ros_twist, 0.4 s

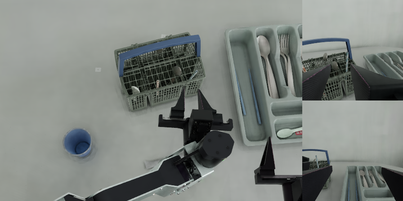R 236 -303 218, 100 -4 1, -4 -100 0, 89. L 366 -100 197, 98 -6 -20, -7 -99 -7, 31. Camera 40 7 969, 38 -1 -93, -4 -100 0

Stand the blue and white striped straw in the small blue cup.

right_twist: {linear: {x: 0.000, y: 0.000, z: 0.000}, angular: {x: 0.00, y: 0.00, z: 0.00}}
right_gripper: {position: 0.089}
left_twist: {linear: {x: 0.005, y: -0.013, z: -0.001}, angular: {x: 0.01, y: 0.00, z: 0.00}}
left_gripper: {position: 0.030}
